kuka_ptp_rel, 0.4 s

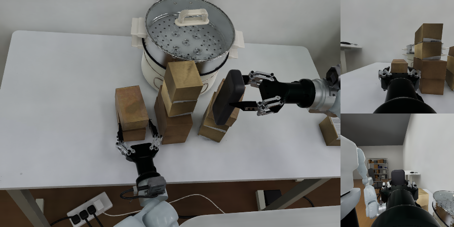R joints -39 37 -1 94 56 1 -69, 414 -70 357, 1 100 0, 100 -1 0, 62. L joints 57 -69 29 -81 -15 -25 -64, 500 122 86, 99 16 0, 16 -99 1, 83. Camera 8 202 915, 52 -19 -83, -11 -98 16

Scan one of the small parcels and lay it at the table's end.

R: GRIP(21.7)
L: PTP_REL {A1 -1.33, A2 -0.44, A3 -0.52, A4 1.38, A5 -1.19, A6 -0.02, A7 1.32}
L: GRIP(83.4)
